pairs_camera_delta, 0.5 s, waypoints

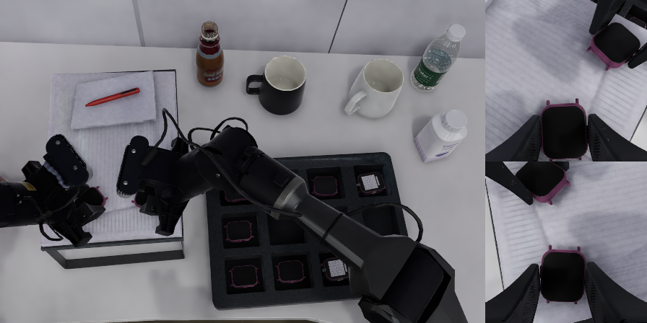R -141 53 803, -55 28 79, 13 -90 41, 38. L -236 61 798, 36 5 93, 63 72 -28, 38. Camera 933, 6 -41 -91

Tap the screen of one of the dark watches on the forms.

R: position x=-5 y=-6 z=-12 rotation rx=+0.0 ry=-0.8 rz=+2.3 grip=+16 | L: position x=+2 y=-13 z=-17 rotation rx=+1.1 ry=+0.2 rz=-2.2 grip=+16
